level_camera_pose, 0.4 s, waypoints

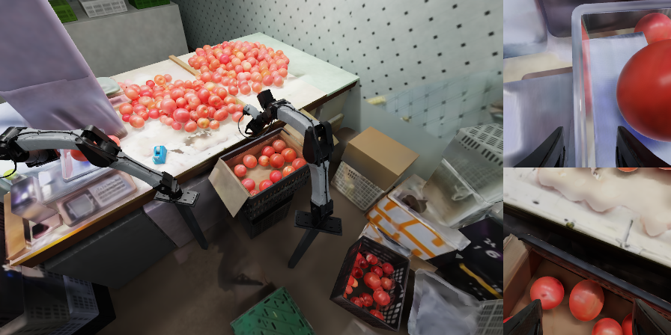R -7 685 802, -57 76 31, 48 0 88, 62. L -854 653 582, -32 72 61, 87 -3 49, 36. Camera 891, 0 78 62, 100 0 0
R498671451443576531548500588062 L287663396468572561587497549036

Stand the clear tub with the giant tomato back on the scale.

R498671451443576530548501588061 L299652392470574560587496549035
